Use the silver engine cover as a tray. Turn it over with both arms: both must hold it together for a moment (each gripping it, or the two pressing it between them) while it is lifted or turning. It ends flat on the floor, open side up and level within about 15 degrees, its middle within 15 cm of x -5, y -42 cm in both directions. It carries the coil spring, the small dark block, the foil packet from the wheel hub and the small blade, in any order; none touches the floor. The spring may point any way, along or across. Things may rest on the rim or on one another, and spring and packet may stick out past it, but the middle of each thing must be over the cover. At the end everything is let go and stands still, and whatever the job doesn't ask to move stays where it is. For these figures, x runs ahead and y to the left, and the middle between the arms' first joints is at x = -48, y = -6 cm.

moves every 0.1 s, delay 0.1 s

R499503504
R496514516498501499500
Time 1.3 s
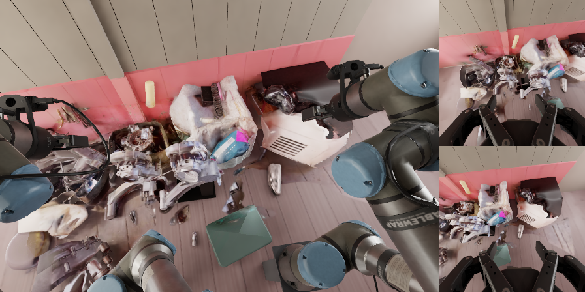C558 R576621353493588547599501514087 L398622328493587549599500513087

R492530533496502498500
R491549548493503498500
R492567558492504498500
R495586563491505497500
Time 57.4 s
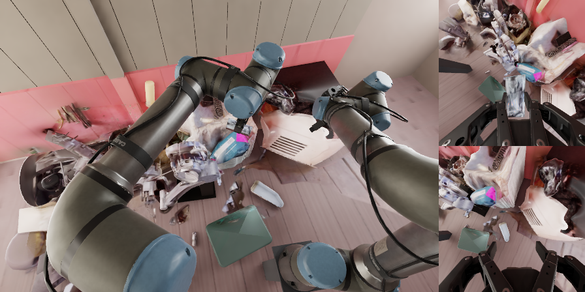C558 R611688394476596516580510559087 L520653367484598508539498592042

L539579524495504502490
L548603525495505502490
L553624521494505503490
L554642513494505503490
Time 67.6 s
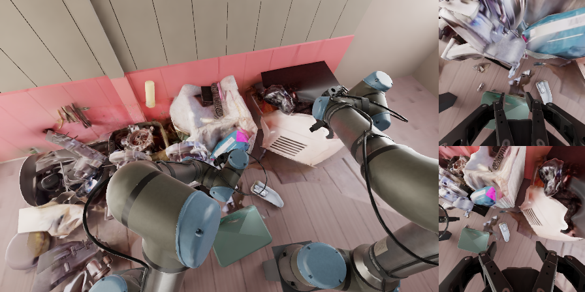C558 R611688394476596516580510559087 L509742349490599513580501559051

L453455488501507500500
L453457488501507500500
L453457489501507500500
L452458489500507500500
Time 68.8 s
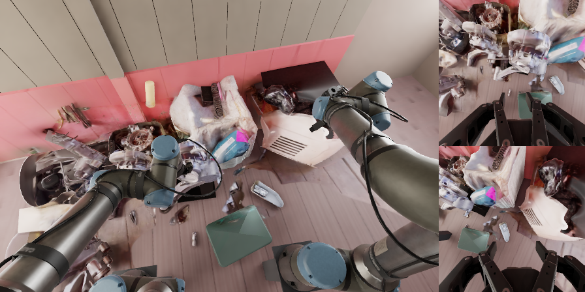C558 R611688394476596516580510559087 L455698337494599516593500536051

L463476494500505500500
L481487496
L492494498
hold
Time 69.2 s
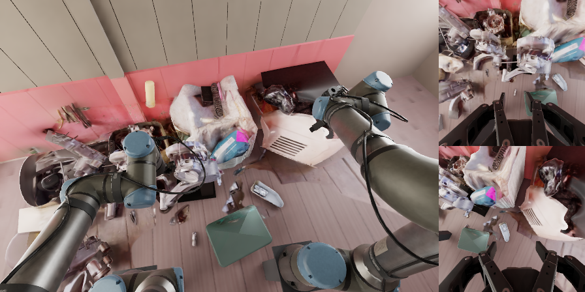C558 R611688394476596516580510559087 L443691334495599516595500531051

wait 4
R498500505
R493501516499499499500
R483504534498498499500
R471509551497497498500
R459514566496496497500
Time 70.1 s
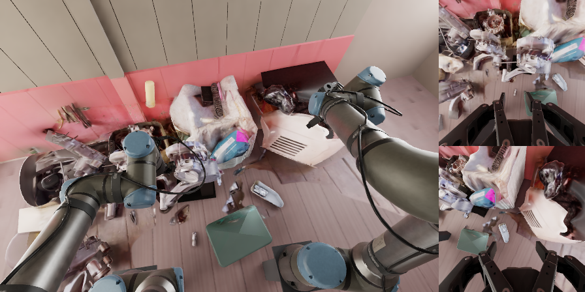C558 R608688401477596515580510560087 L444690334495599516595500531051

R446519576496495496500
R433526582495494495500
R420534582495494495500
R408541580496493494500
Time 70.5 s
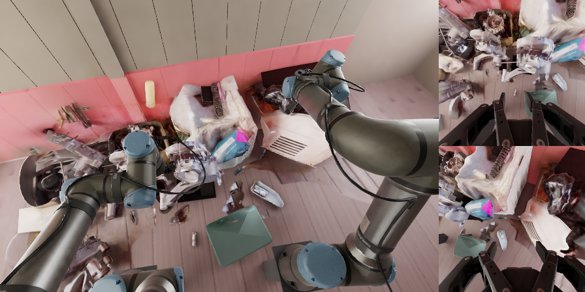C558 R588695429481598508576510564087 L444690334495599516595500531051

R397548573496493494500
R389554563497493493500
R386558550497494493500
R387560537498494493500
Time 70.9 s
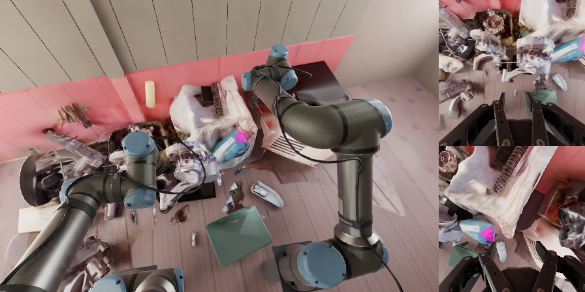C558 R550712454488599503571507570087 L444690334495599516595500531051

R391560525498494494500
R400558514499494494500
R413553505499494495500
R428545499499495495500
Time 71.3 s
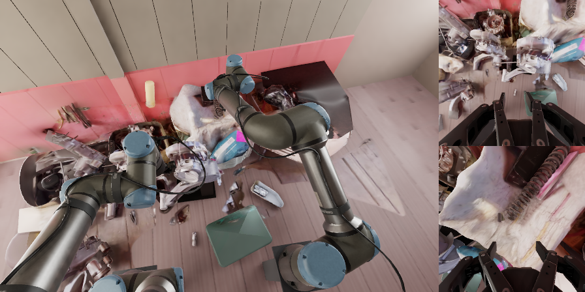C558 R512733463496600500566502575087 L444690334495599516595500531051

R446535496499497496500
R467522496
R486511497
R497504498
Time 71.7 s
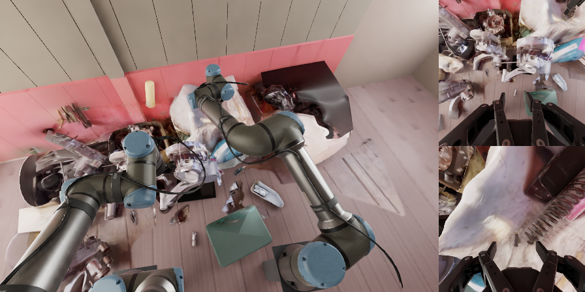C558 R494744463500600500563500577087 L444690334495599516595500531051

R499502499
hold
hold
R499502499
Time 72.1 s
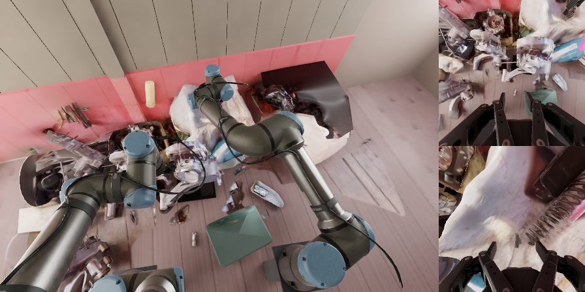C558 R494744462500600500563500577087 L444690334495599516595500531051

hold
hold
hold
hold
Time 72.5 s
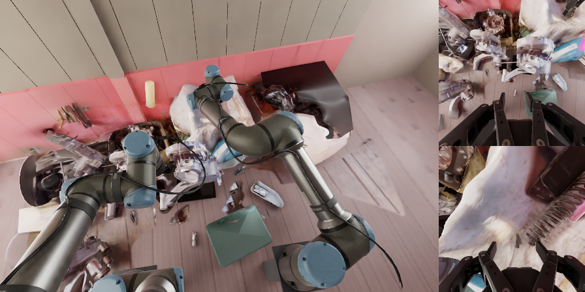C558 R494745462500600499563500577087 L444690334495599516595500531051

hold
R501500500500500500460
R502501499500500500460
R502502499500501500460
R502501500501501500460
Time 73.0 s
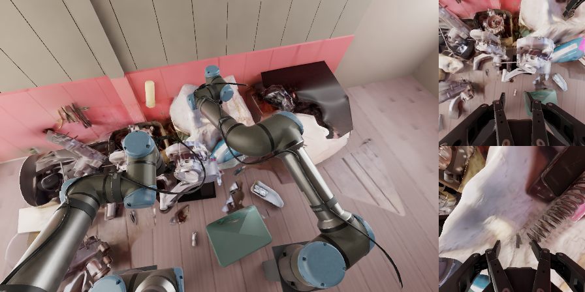C558 R494746462500600499563500577064 L444690334495599516595500531051

R502498502501502501468
R502499501501501500477
R502498501500501500487
R504499501500501500500
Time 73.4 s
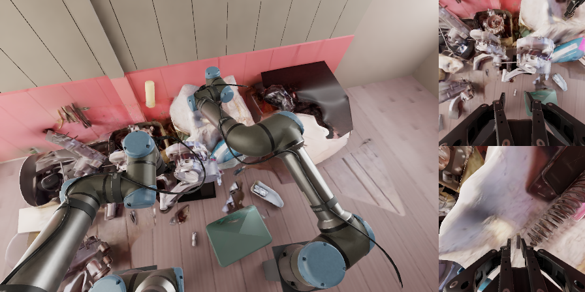C558 R494747462500600500564500576025 L444690334495599516595500531051

R503498501
R504500500500502501500
R504499502
R504499501
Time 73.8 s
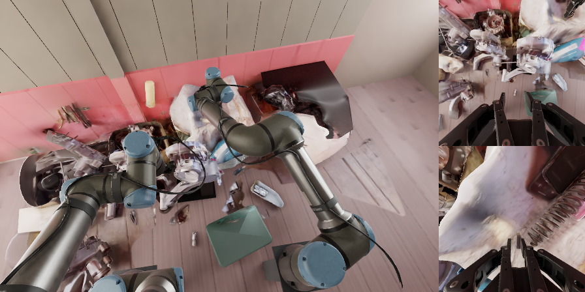C558 R494748461500600499565501576024 L444690334495599516595500531051

R504498503501501500500
R505500501
R505498502501502500500
R504499502
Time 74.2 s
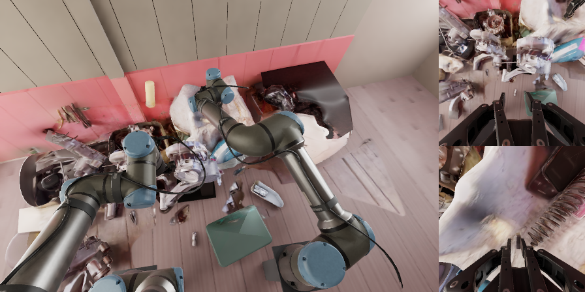C558 R495748461500600499566500575024 L444690334495599516595500531051

R504498502
R504498502501502500500
R505500501
R505499502
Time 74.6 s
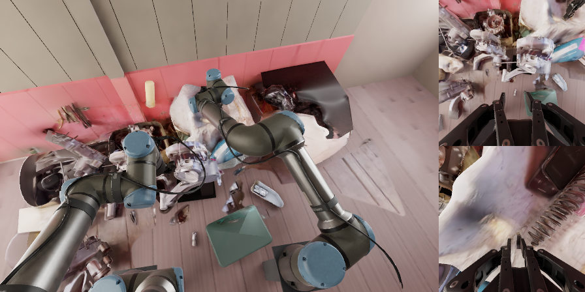C558 R495749461501600500567500574024 L444690334495599516595500531051

R504498502
R504498503
R503498503
R503499503
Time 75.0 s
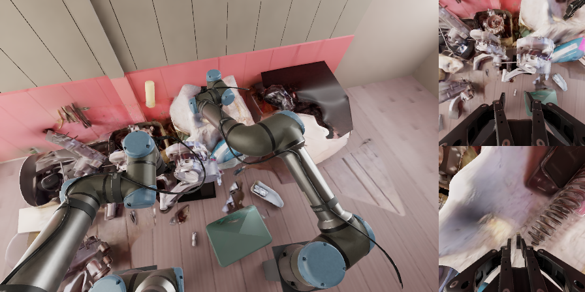C558 R496750461501600500568500574024 L444690334495599516595500531051

R504501502
R504502502
R504503501
R504504501
R504503501
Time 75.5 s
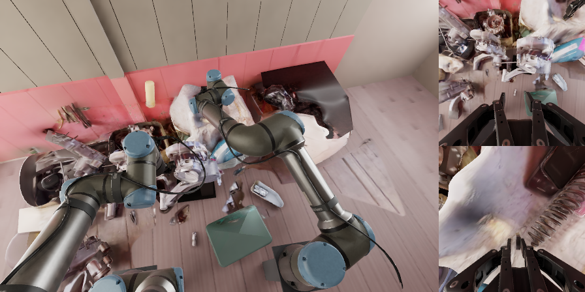C558 R495750461500600500568500574024 L444690334495599516595500531051

R503502502
R504502502
R503502502
R504502501
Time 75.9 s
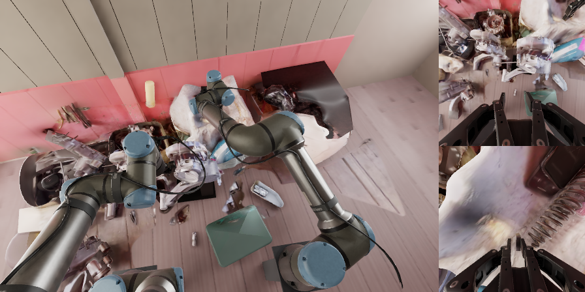C558 R495751461500600500568500574024 L444690334495599516595500531051

R504502501
R504502502
R503501502
R503502502
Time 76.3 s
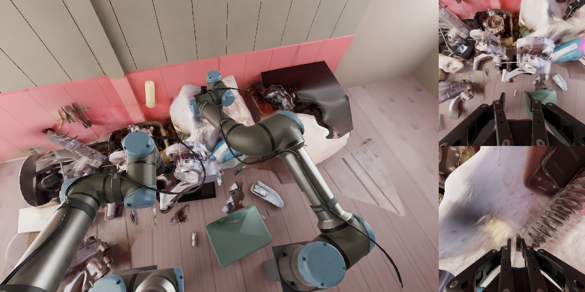C558 R496752461500600500568500574024 L444690334495599516595500531051

R504501501
R504502501
R504502501
R500500500
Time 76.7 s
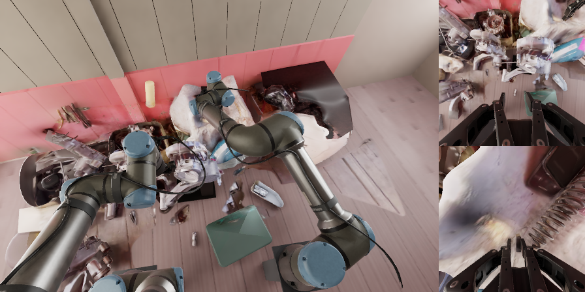C558 R495752461500600500568500574024 L444690334495599516595500531051

hold
hold
hold
R500500500500500500476
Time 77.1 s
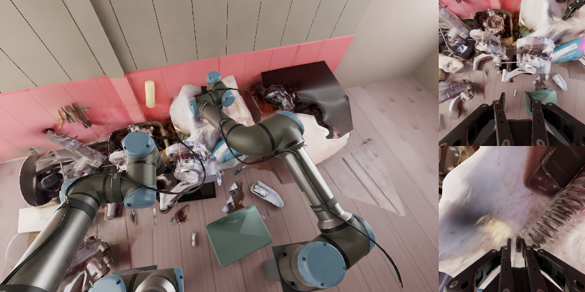C558 R495752461500600500568500573024 L444690334495599516595500531051

R500500500500500500476
R500500500500500500476
R500500500500500500491
R501500500500500500491
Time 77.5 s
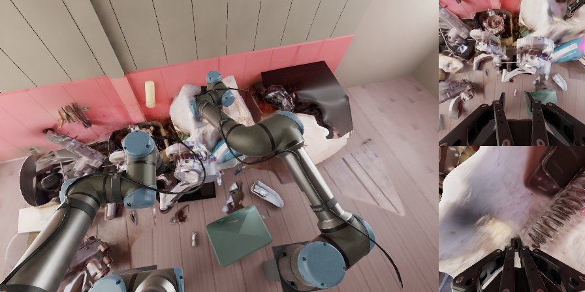C558 R495752461500600500568499573010 L444690334495599516595500531051

R501500500500500500491
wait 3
R500493500
R500486500
R504473498501499501491
R506462498502499503491
R517455491504498504491
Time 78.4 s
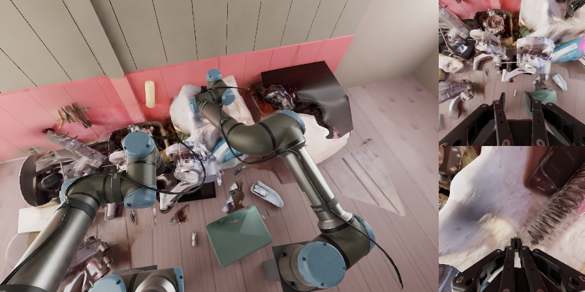C558 R496748460500600500567500574010 L444690334495599516595500531051

R527453487505498505491
R536453479507497505491
R538455477507498505491
R541458473507498504491
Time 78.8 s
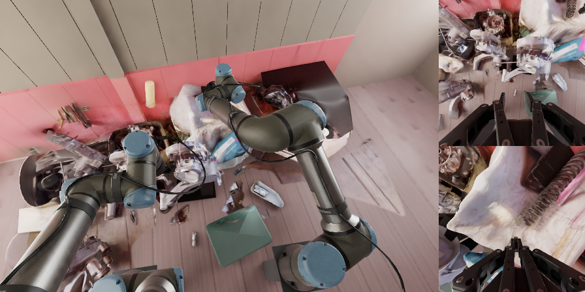C558 R505733453494600506565499576010 L444690334495599516595500531051

R541460473506498505491
R541461471507498505491
R541462470507498505491
R541462468507498505491
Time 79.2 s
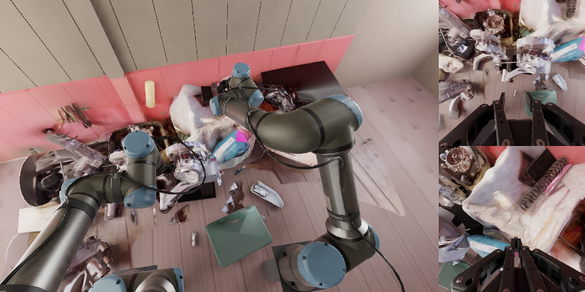C558 R519719443488598513563497578010 L444690334495599516595500531051

R540463468507498505491
R539462468507498505491
R538463467507498504491
R538463466507498504491
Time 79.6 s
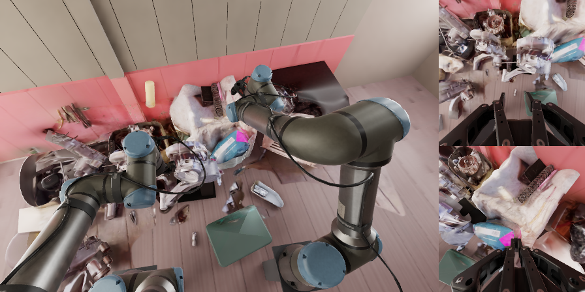C558 R533707430482596521561494579010 L444690334495599516595500531051

R538463465508498504491
R533467470507498504491
R527472475505499503490
R515484488503500502490
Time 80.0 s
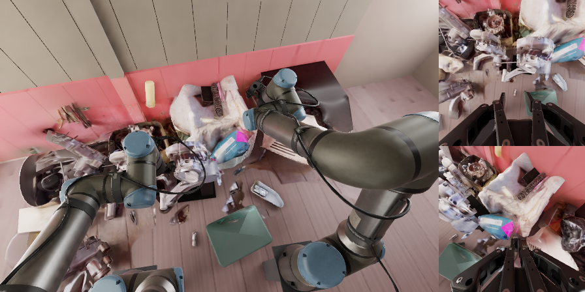C558 R545696418477593528559491580010 L444690334495599516595500531051

R508491495
R502497502
R502498501
R502498501
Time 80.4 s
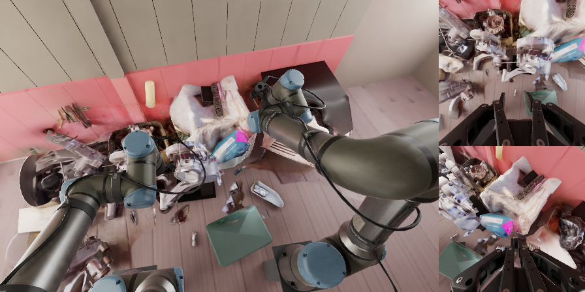C558 R547693416476593529559490580010 L444690334495599516595500531051

R502498501
R502498501
R501498500
hold
hold
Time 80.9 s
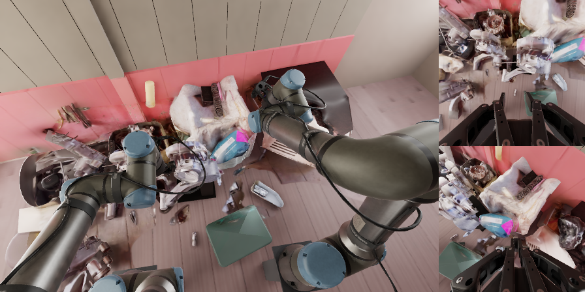C558 R548692416476592530559490580010 L444690334495599516595500531051

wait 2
R501506501
R504523503499500499490
R510547506498499497490
R516574506496499496490
